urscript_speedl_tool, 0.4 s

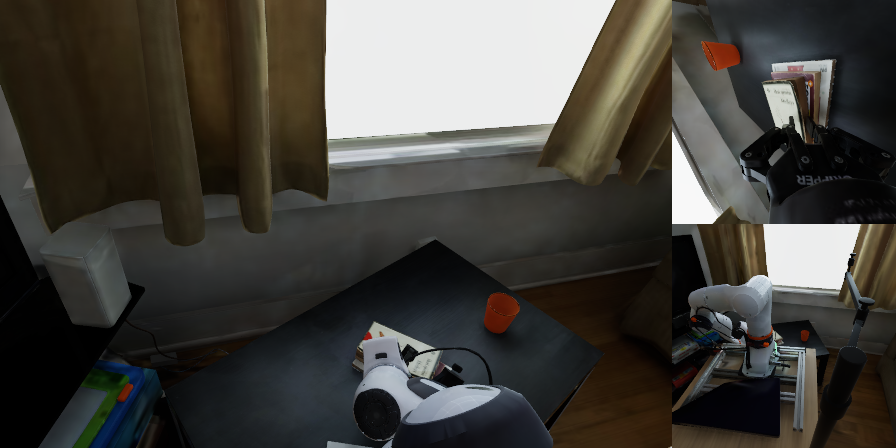R 183 807 557, 28 67 69, -52 70 -48, 28. Camera 863, 3 60 80, 100 -6 0

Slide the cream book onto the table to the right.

speedl(in_tool([-0.009, -0.034, -0.004, -0.02, -0.03, -0.01]), a=5)
rq_move(175)
